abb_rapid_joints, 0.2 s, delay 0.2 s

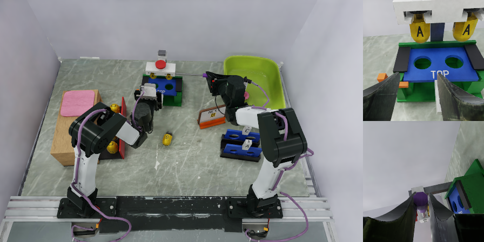R joints 15 105 52 40 3 93, 500 -149 179, 96 20 -21, -22 1 -98, 16. L joints -35 119 45 76 -31 3, 457 97 115, 100 -6 3, -6 -100 -4, 55. Camera -178 0 946, 51 -3 -86, -1 -100 4
T_ROB_R: MoveAbsJ [14.7,105.1,52.3,39.8,2.6,93.4], vmax, fine, tool0;
T_ROB_R: g_MoveTo 16.1;
T_ROB_L: MoveAbsJ [-35.2,118.8,45.0,76.0,-31.0,3.2], vmax, fine, tool0;
T_ROB_L: g_MoveTo 55.0;

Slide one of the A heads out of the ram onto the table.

T_ROB_R: g_MoveTo 9.1;
T_ROB_L: MoveAbsJ [-34.1,120.9,49.4,77.8,-29.5,3.5], vmax, fine, tool0;
T_ROB_L: g_MoveTo 55.1;
